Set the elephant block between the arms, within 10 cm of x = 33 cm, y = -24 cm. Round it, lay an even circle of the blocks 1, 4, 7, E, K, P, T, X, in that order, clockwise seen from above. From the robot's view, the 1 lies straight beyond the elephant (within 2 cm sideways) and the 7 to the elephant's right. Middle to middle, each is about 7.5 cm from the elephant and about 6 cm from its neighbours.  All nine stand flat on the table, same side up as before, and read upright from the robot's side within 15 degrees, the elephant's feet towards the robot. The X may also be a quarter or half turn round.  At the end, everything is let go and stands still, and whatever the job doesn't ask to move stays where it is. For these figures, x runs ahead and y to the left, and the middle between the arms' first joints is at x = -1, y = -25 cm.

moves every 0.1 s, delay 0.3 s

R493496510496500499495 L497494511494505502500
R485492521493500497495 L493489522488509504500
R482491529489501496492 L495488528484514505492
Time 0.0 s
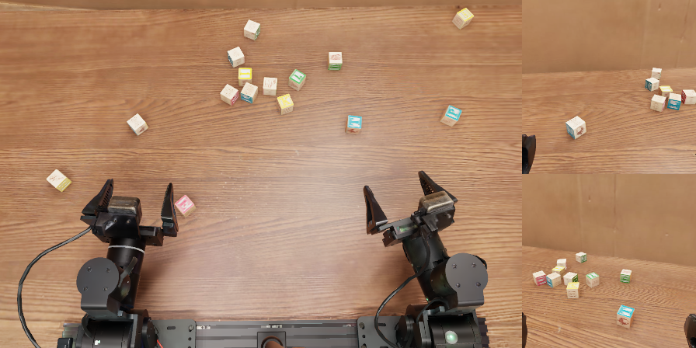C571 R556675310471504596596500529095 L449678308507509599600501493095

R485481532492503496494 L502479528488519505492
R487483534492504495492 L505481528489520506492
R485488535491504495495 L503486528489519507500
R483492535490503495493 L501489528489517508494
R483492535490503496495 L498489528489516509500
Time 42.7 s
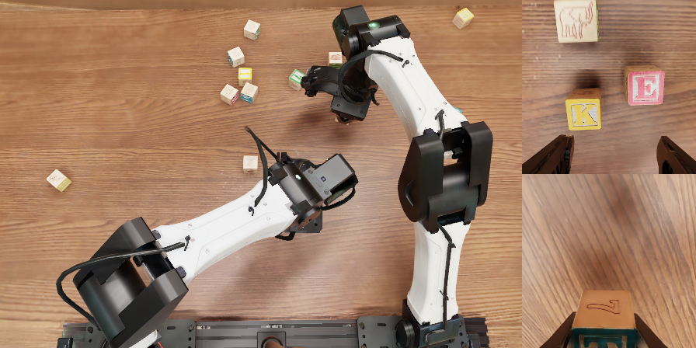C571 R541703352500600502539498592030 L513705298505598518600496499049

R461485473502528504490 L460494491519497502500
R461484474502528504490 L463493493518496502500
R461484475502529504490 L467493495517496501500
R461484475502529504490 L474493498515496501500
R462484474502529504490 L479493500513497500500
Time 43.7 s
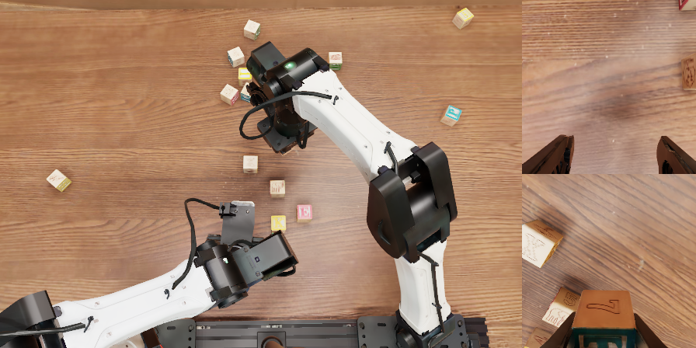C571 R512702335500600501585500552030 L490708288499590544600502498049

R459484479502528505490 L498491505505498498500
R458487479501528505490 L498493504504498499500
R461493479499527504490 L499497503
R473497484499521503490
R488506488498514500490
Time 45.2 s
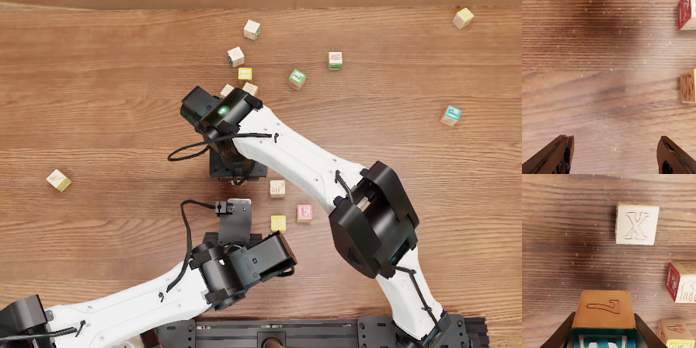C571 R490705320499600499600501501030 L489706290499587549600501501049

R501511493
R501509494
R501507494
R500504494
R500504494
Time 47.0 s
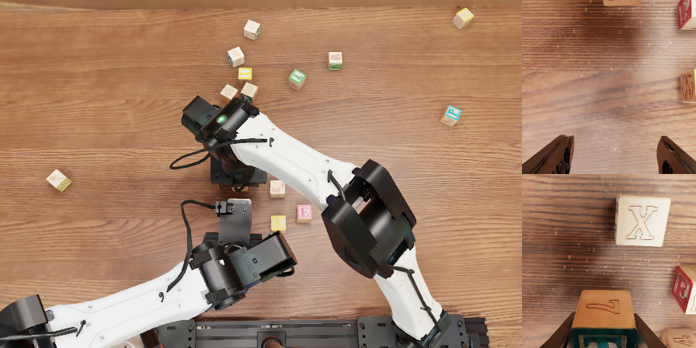C571 R490713319500600499600500501030 L489706289499587549600501501049

R502513500
R501507500
R501505501
R502504500
R502504500
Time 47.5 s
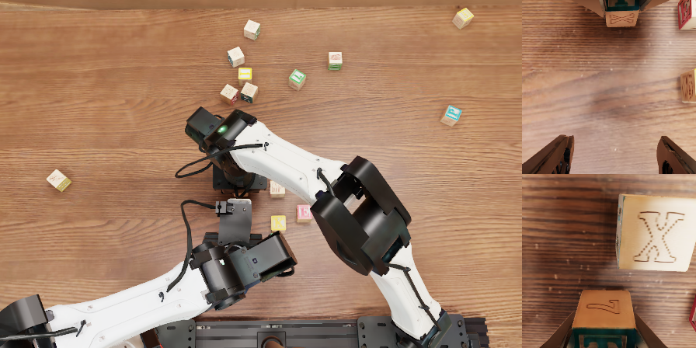C571 R490720319500600498600500501030 L489706289499587549600501501049

R502504500
R501503501
R501503501500500499514
R501501501500500500514
R500500501500500500510
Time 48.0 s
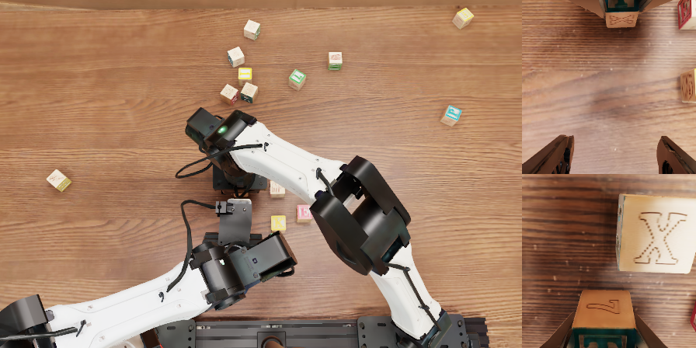C571 R491720318501600498600499501030 L489706289499587549600501501049

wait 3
R497486504502500502500
R493473507503500504500
R491460509505500505500
R487449512507500507500
R493445517509502507508
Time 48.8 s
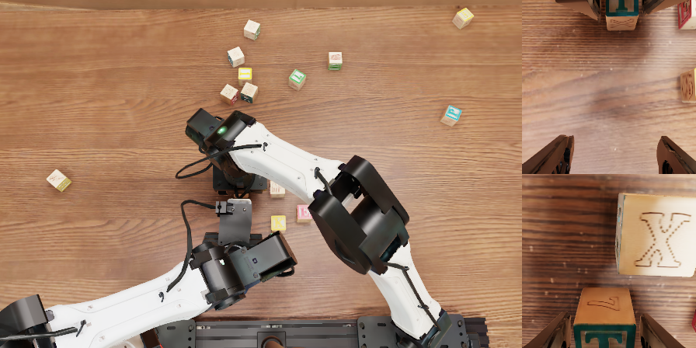C571 R491721318501600497600499501042 L489706289499587549600501501049

R498442523512504507508
R504447532515507506513
R511454541518510505510
R518462547518513503507
R520466548519514502500
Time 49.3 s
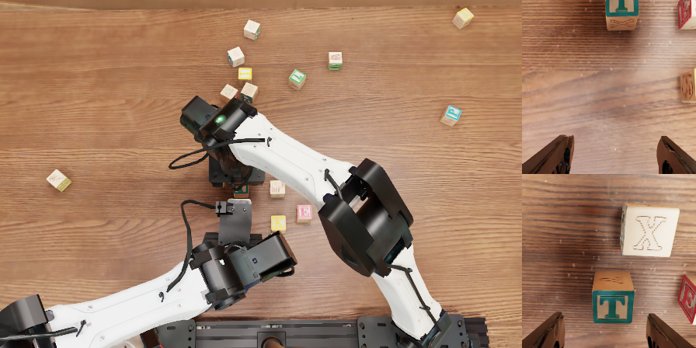C571 R489710321499600501600501501052 L489706289499587549600501501049

R519468549520514502500
R518468549520513502500
R520468548520513501500
R522468548520514500500
R522468549520514499500
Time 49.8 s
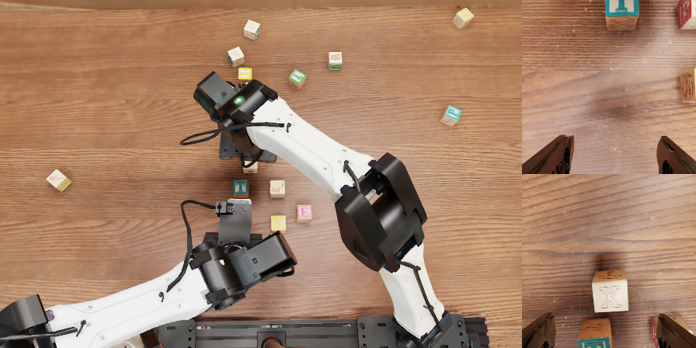C571 R496706337501598519599501487061 L489706289499587549600501501049

R522469549520514499500
R522472550519514498500
R524478548518514497500
R523483548517515496500
R524487547516515495500
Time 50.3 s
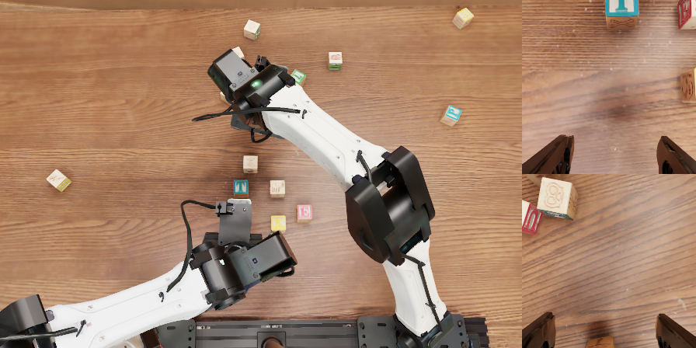C571 R503700353507593537596504473061 L489706289499587549600501501049

R523486547516515495500
R524484547517514495500
R524482547517515494500
R526482547517515494500
R527483545516515493500
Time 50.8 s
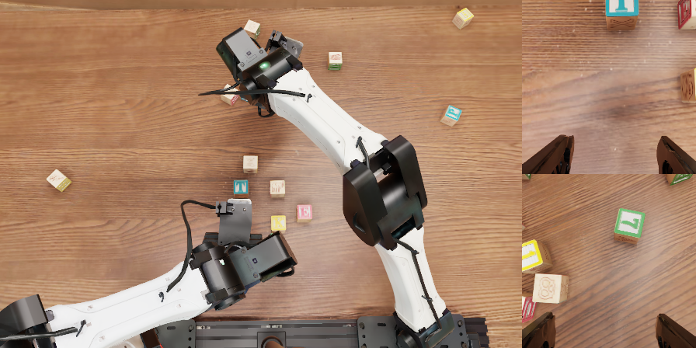C571 R510699369518584551591504460061 L489706289499587549600501501049

R529484543516515493500
R524496528510511493500
R520506512505508493500
R514512503501505495500
R511508501501504496500
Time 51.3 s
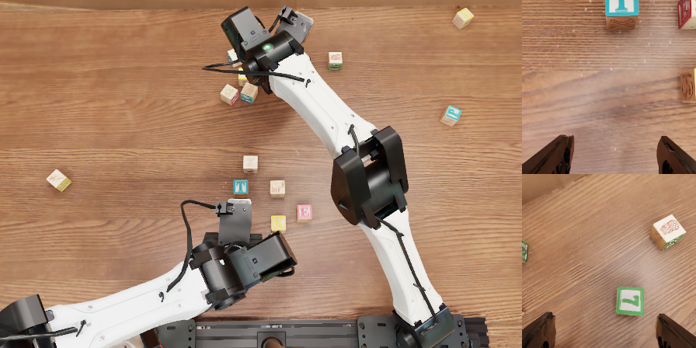C571 R516697384531574559586505449061 L489706289499587549600501501049

R510511500500503497500
R510513499499503497500
R510514499499503497500
R509512500500503497500
R509511500500503497500
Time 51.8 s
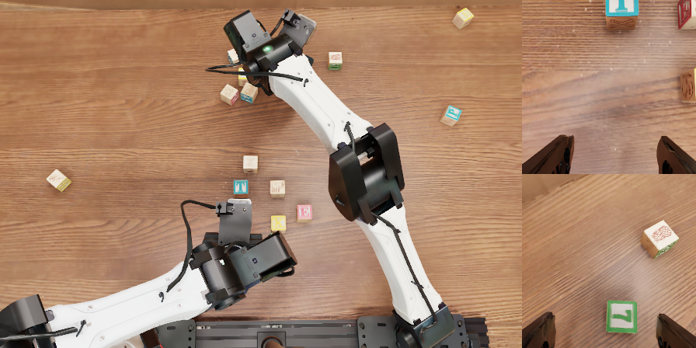C571 R519702385536573558584502446061 L489706289499587549600501501049

R509509500500503497500
R509509501500503498500
R508509501501503498500
R508507501501503498500
R508505501501503498500
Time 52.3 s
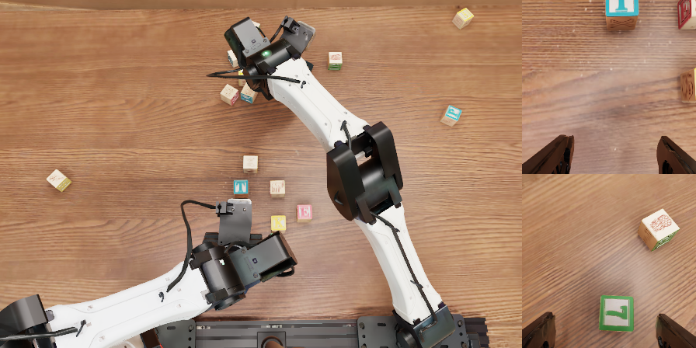C571 R519706384537574557584499446061 L489706289499587549600501501049

R508502501501503498500
R508501501501503498500
R508501502501503498500
R508501502502502498500
R507500502
R506498501
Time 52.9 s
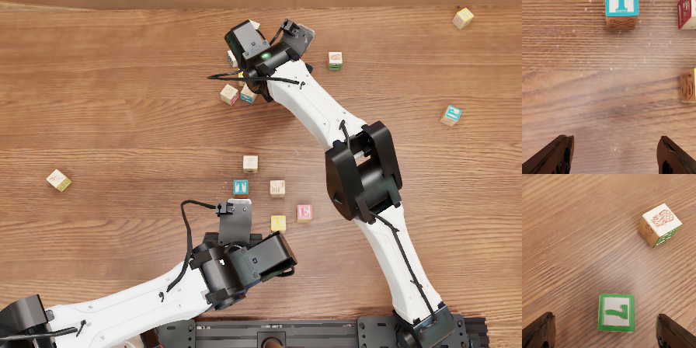C571 R520708384538574556584499446061 L489706289499587549600501501049

R504494502
R502494501
R500495501
R499495500
R499495501
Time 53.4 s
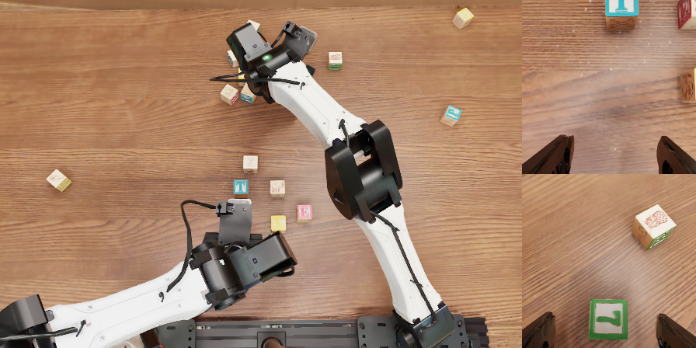C571 R522709385540572556583497444061 L489706289499587549600501501049

R499495500
R499494500
R499494500
R499493501
R499493501
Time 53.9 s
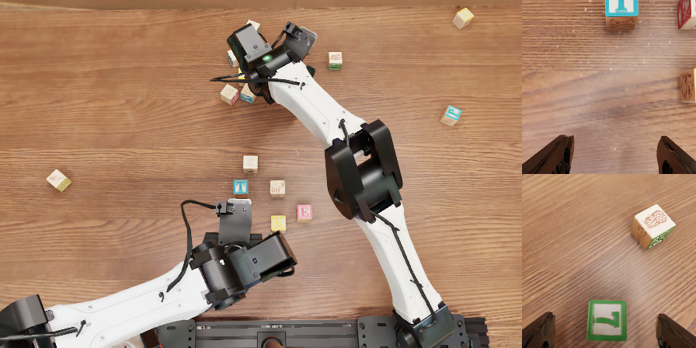C571 R522710384540573556583497444061 L489706289499587549600501501049

R501506503
R503520505501501502500
R505528503
R506532501
R504530499497500499500
R502529497496499498500
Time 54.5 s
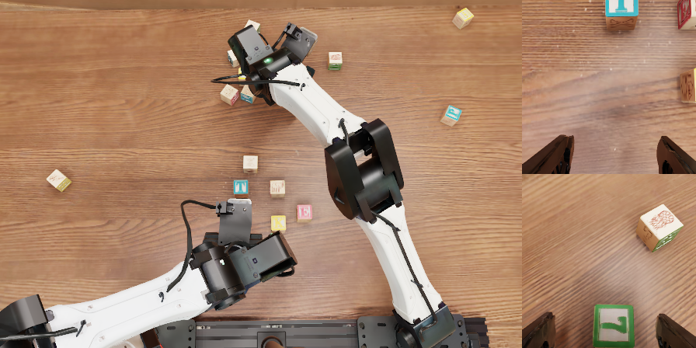C571 R522711386539571558583501444061 L489706289499587549600501501049

R501526496495499498500
R501524496495499498500
R501524496495499498500
R501524496495499498500
R501524496495499498500
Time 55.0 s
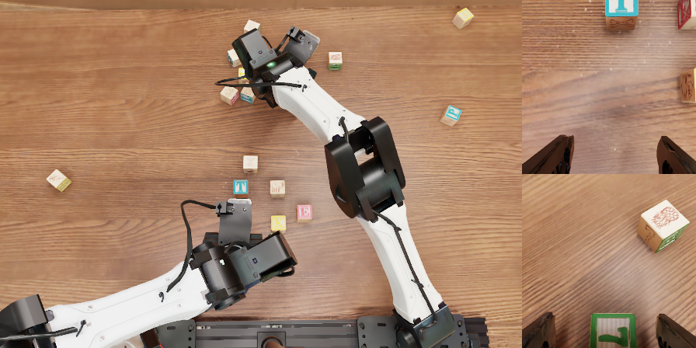C571 R523714387539571559582503443061 L489706289499587549600501501049

R501524496495499498500
R501523496495499498460
R501519497496499499460
R500509498498500499478
R500506499498500500489
R500506499498500500489
R500506499498500500489
R497491501501500501490
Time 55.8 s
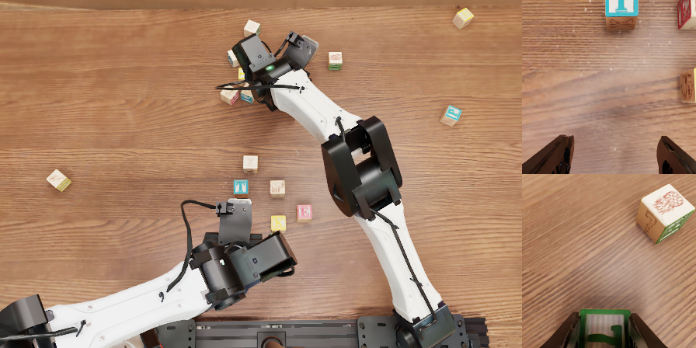C571 R523718386540572558582500443029 L489706289499587549600501500049

R495476503503500503490
R494462504505500504490
R492448505507500505490
R491440502508493505490 L503494513501500498500
R490432500510486505490 L506488526502500496500
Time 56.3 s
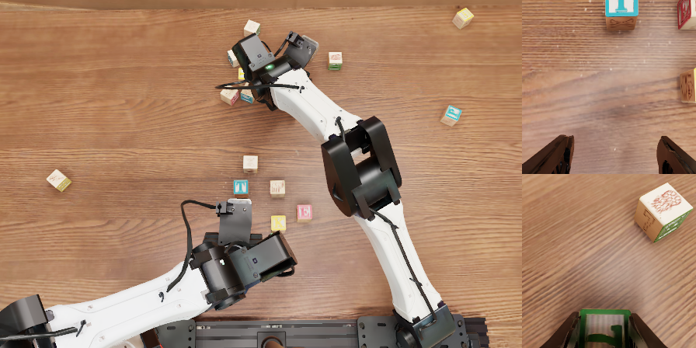C571 R523718386540572556582498443029 L489706289499587549600501500049

R493431491509479503490 L507483536503501495500
R496434485507475501490 L505483538503502497500
R498446480505472499490 L502489539502503500500
R499456478504471498490 L500494540501503501500
R499462476503470498490 L498498541500503502500
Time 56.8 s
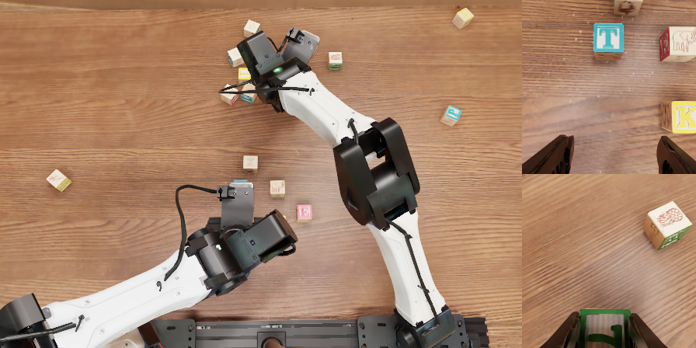C571 R521709384529572563589504455029 L492702298503586552600495502049

R498464475504470498490 L498498540499503503500
R497464475505470499490 L499497541499503502505
R496464474506469499490 L499497542500503501505
R495466474506469499490 L499497542500503501500
R495467474506469500490 L498498541499503502500
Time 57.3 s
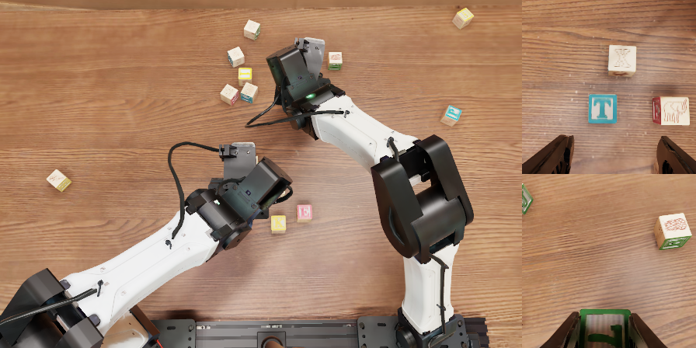C571 R523704373504572570600503491029 L493699317503585553600495502051

R494469474506468500490 L499498542499503501500
R494470473507468500490 L498497542
R493470473507468501490 L498497542
R493470472507468501490 L498497542500502501500
R492470472508467502490 L498498542
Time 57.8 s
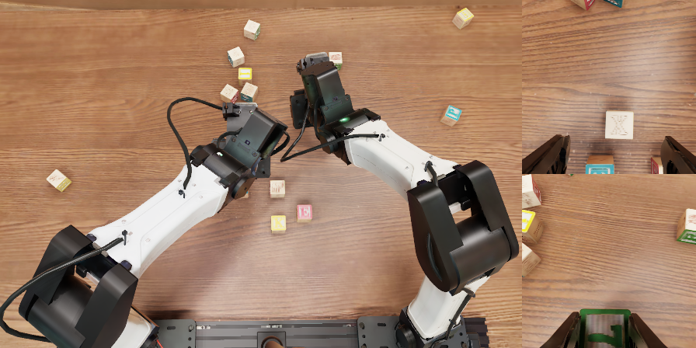C571 R524702362481572566596501527029 L493697335503585553600496501053

R492471471508467502490 L497500541
R492473470508467501490 L496501540
R493474469508467501490 L496500540
R493474469509467502490 L496500540
R493474469509467502490 L496500541
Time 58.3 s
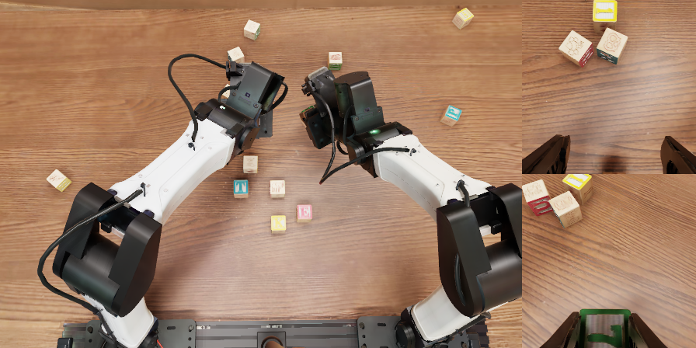C571 R525702352459573555581501559029 L494695354503584555600496501053

R493474469509467503490 L496500541
R493473470510466503490 L496500541499501500500
R493472473511466504490 L497500542
R492469477513467504490 L496501541
R491466483515467505490 L496502538499501500500
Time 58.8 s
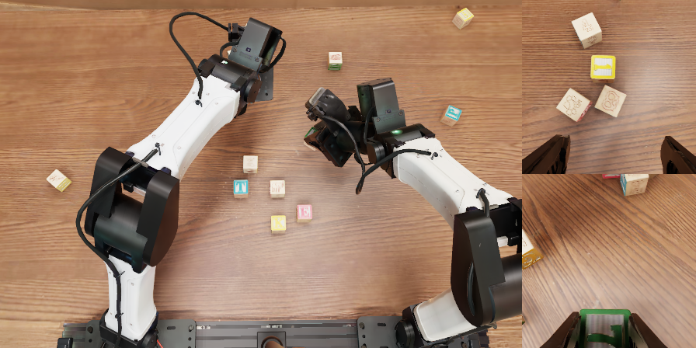C571 R526703340445575536557503582029 L495693370503584555600497500053

R492467485516467506490 L495503535
R493471485515467506490 L495504527
R494477484514468505490 L495504522
R494488488511476505490 L494517509497501501500
R495494494510485505490 L493528501495500501500
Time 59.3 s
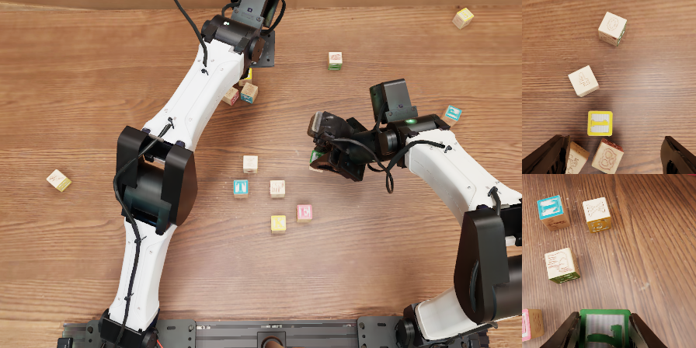C571 R527701327435575511523505597029 L495691386503583555600497500053

R496498497506492504490 L492535495493500502500
R497497496504496504490 L491538492492500502500
R497500495502498504490 L491538492492500502500
R497501494501499503490 L491536493492500502500
R497501494501499503490 L491533494493500502500
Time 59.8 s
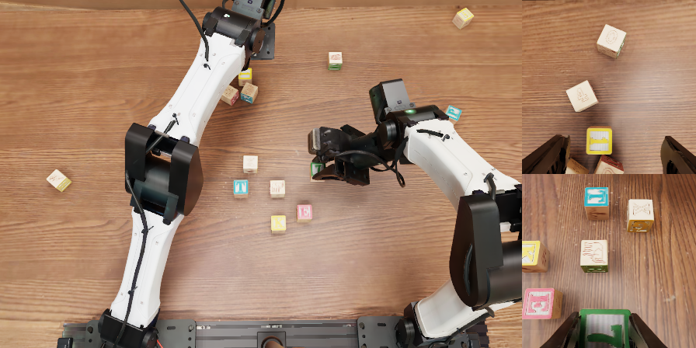C571 R527702322433574499500502600029 L495693390503584555600497499053

R497499495501499503490 L492532494493500502500
R497498496501499503490 L491532493493500502500
R497498496501499503490 L491531493493499502500
R497498497502499503490 L492531494494499501500
R496499498502499503490 L492530495495499501500
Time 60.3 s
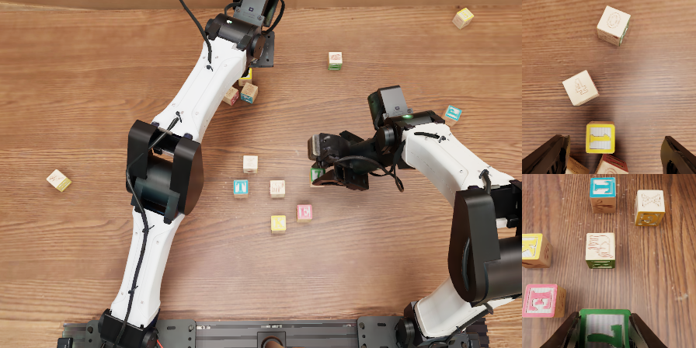C571 R527706321432574497500503600029 L495698389502585552600499499053

R496497498502499503490 L492528494495499501500
R496494498502499503490 L491524494494499501500
R496492498502499503490 L491520494495499501500
R496492499503499503490 L492519495495500501500
R496492499503499503490 L492519495495499501500
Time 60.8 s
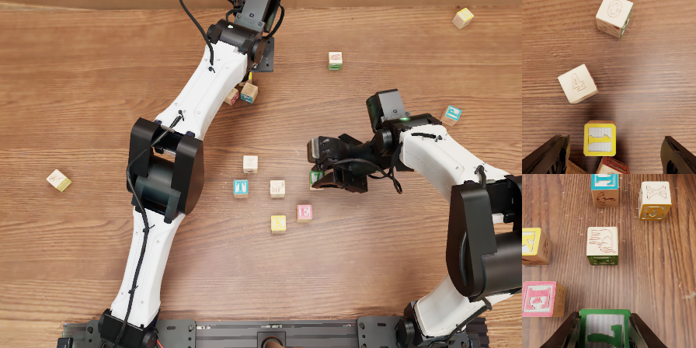C571 R527708320433574496499504600029 L495702388501586551600499499053

R496492499503499503490 L492519495495499501500
R497491499502499503490 L492518495495499501500
R497491500502500503490 L495514496496500501500
R498492500503500502490 L498507497
R499493501 L500502498
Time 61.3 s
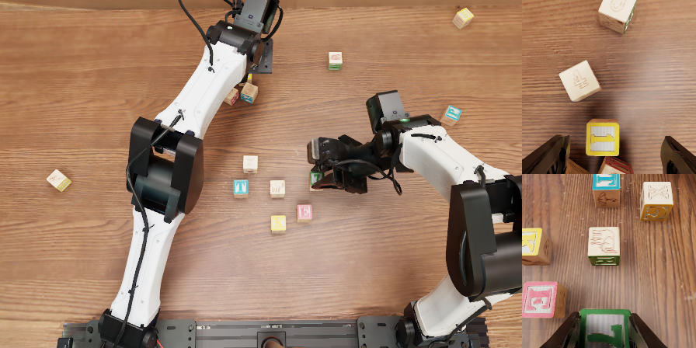C571 R527708320432573496499504600029 L494705388501587550600500499053

R499495501
R500498501
hold
hold
hold
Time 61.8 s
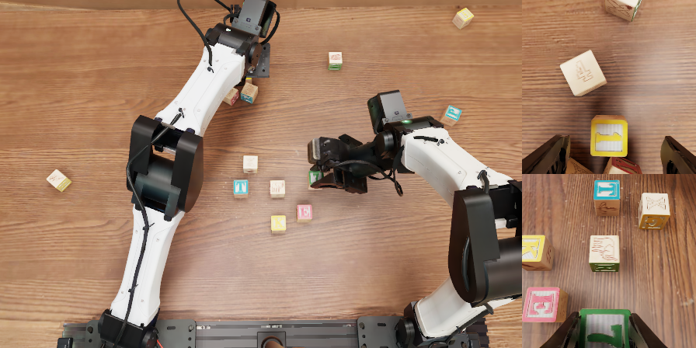C571 R526706320430572498499502600029 L493708387500588547600500500053

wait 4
R500515498 L498513502
R500529496 L497527504
R501536493497500499490 L497534504
R501540491494500499490 L496535504
R501533492494500498490 L496528502
R501526493494500498490 L497519503
R501517495495500499490 L498509503
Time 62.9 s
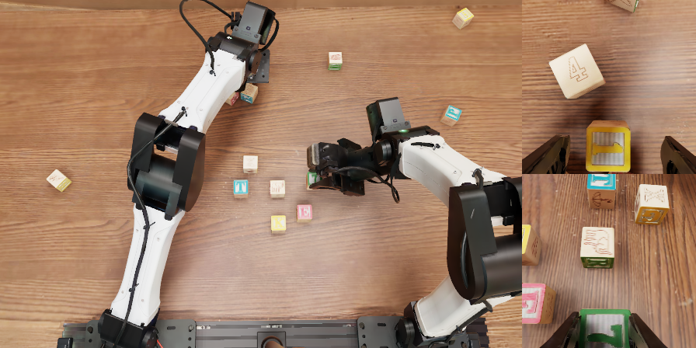C571 R526712321430571501499497600029 L493715388500588548600500499053

R501514496496500499490 L499504504
R501512495496499499490 L498503503
R501511495496500499490 L498503503
R501511495496500499490 L498502503
R501511495496500499490 L499502504
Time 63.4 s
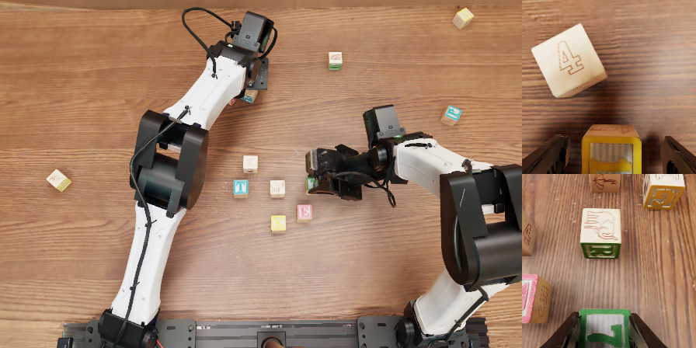C571 R526717320430571500499498600029 L492720387500589546600501499053

R501509496497500499514 L499502503501500499464
R501508497497500498514 L499502502501500499464
R502507497498500498510 L500501500500500500483
R501502500 L500501499499500500489
L500501499500500500489
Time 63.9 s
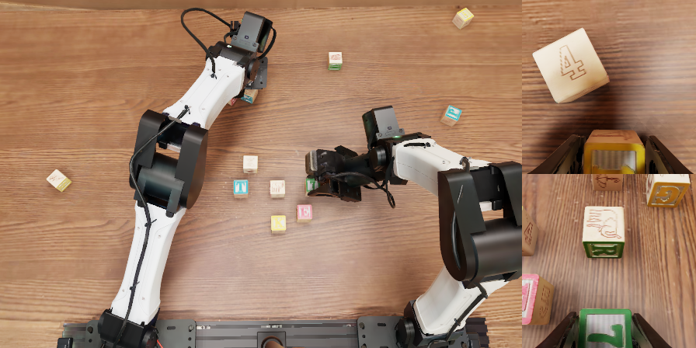C571 R526719319430571498499502600042 L492721389501588548600500499030

L500501499500500500489
R499486507503500500500 L500495500
R498472512506500501500 L501489501501500500490
R498458516509500501500 L502478504503500499490
R497446522512500502500 L503468506505500498490
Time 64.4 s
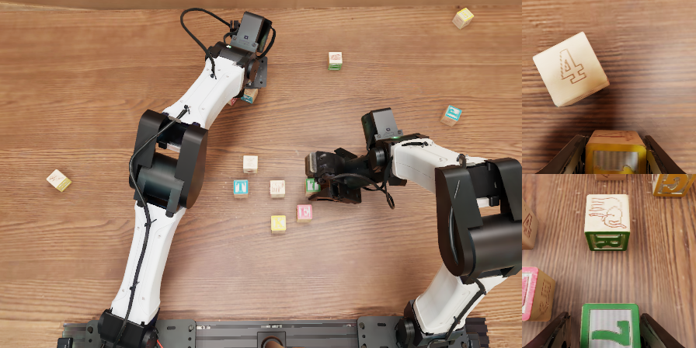C571 R527720319430572497499502600042 L492721389501588548600500499030

R506447525511502500511 L503458508506500498490
R516454525509504497511 L504448510508500497490
R528465528508506494517 L505439510509500497490
R535472531509507493512 L505430510510500496490
R538477533509506492507 L508424505512500496490
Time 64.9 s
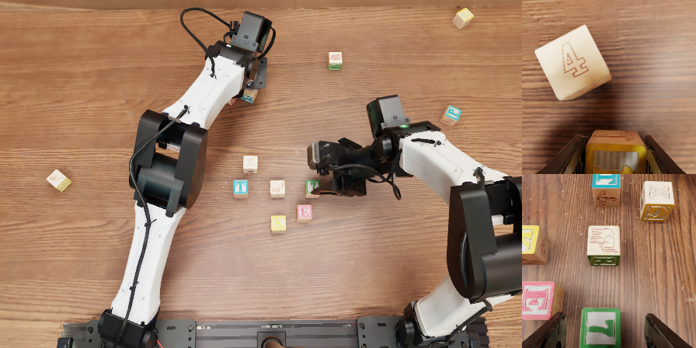C571 R528708320432573499500502600052 L491721387500589545600501499030

R526482525508504494500 L509430507513500496490
R527485525508503493500 L511435500511500496490
R531489524505504492500 L511449488508499497490
R539489529505506491500 L513459479505499498490
R542492530504507491500 L518463474505499498490
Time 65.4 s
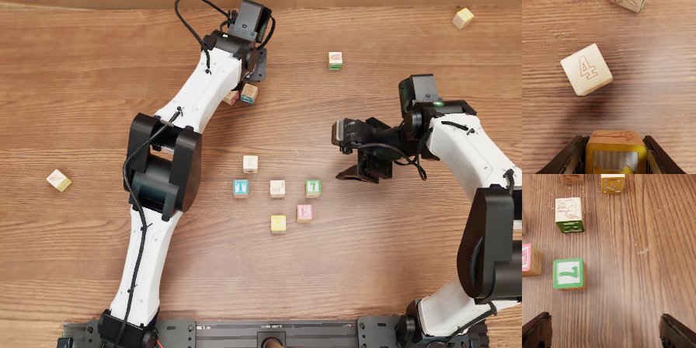C571 R540702328438578506509499600065 L491710387501588548600500499030

R542494528503507490500 L519462475507498498490
R542494528503507490500 L518463476508497498490
R542493528502507490500 L516464477508497497490
R543493528502507490500 L515466477508497497490
R544494528502507490500 L514468477508497498490
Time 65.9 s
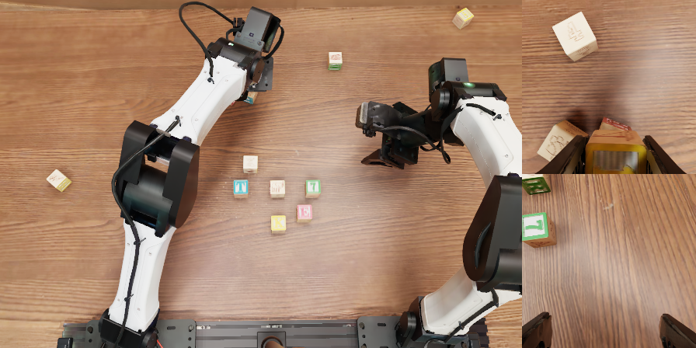C571 R554700335447584512518497598065 L495706377502588547600499498030

R544494527501507490500 L515469477508496498490
R544493526501507489500 L515470476507496498490
R544493526501507489500 L514470476507496497490
R545493526500507489500 L514470477508497497490
R545493526500507490500 L514470477508497497490
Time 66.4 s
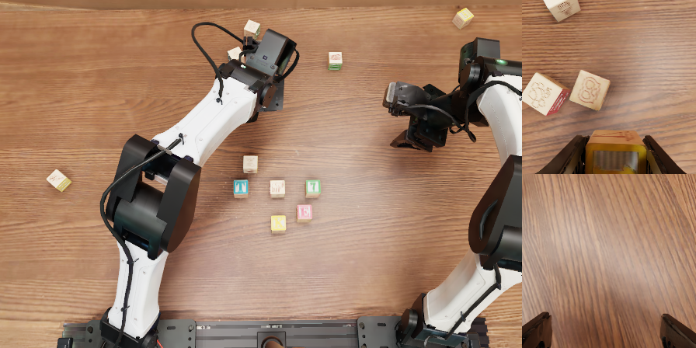C571 R570699344459590515528497596065 L500704365502588547600499498030

R545494526500508490500 L514472476507497497490
R545494526500508490500 L514473476507496497490
R545493526500508490500 L513473477507496497490
R545494526500509490500 L512473479508496497490
R546494525500509490500 L511474480508496497490
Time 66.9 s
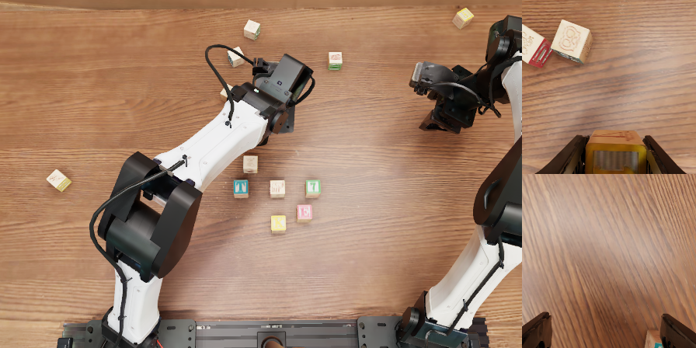C571 R587698353472595515536496593065 L505703352501589546600499498030

R546494524499510490500 L509474485508496497490
R545495523499510490500 L508475490507496497490
R534496517500508492500 L505475496507497497490
R520507506499505495500 L502486498506497498490
R510514498497503498500 L500494498504498499490
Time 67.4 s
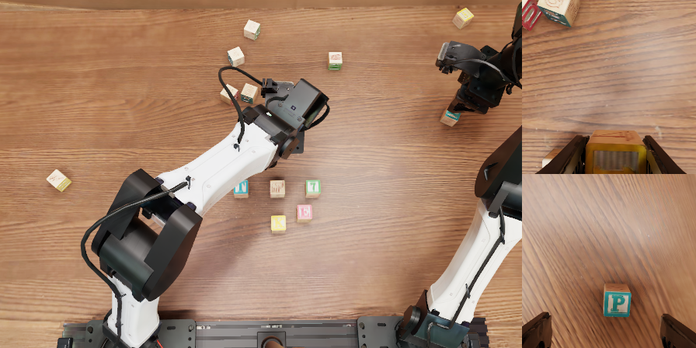C571 R602697361482597514544496590065 L509703343501588547600499499030

R505518493495502500500 L500499499503498500490
R504516494496502500500 L502496501504498500490
R504516495497502500500 L502498501504498500490
R504515496497502500500 L502501501503498501490
R504512496497502500500 L502503500
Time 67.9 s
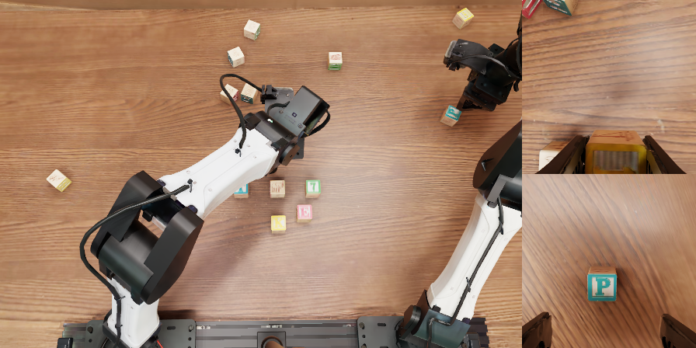C571 R606701362486598510547498588065 L508705341500589546600499501030

R504510497 L502504500
R504512497498502500500 L502504500502499501490
R504510497498502500500 L502502500
R505508499 L503502501
R505510499 L503502501503499500490
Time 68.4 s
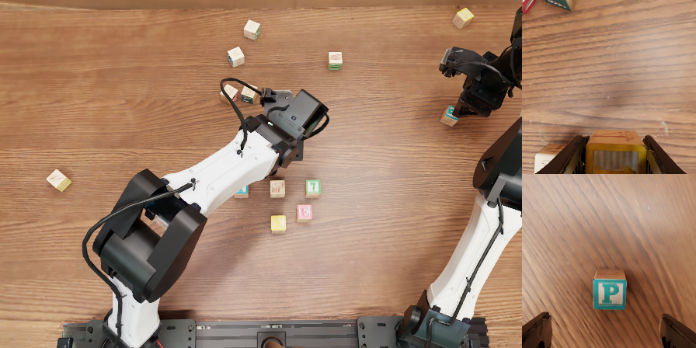C571 R606706361485599506547501588065 L508708341499589546600500501030

R505508499 L503500501503499500490
R505504499 L502498501
R505502500 L503496502503499500490
R505502500 L503495502503499500490
R505502500 L503495502503499500490
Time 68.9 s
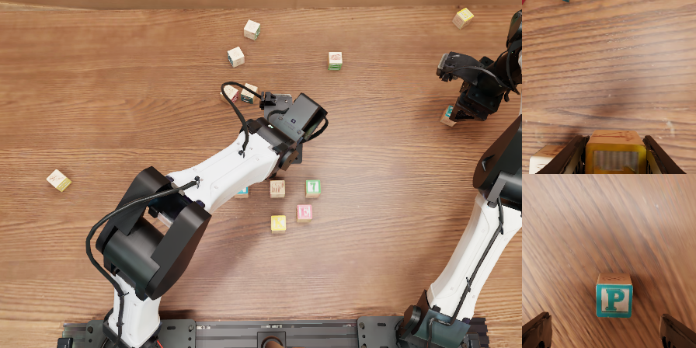C571 R606708361484599506547502588065 L508710341499589546600500501030

R505502500 L503495502503499500490
R505502500 L503496501
R504502500 L502496501
R502502500 L501497501
L500497501
L500497501
L501498501
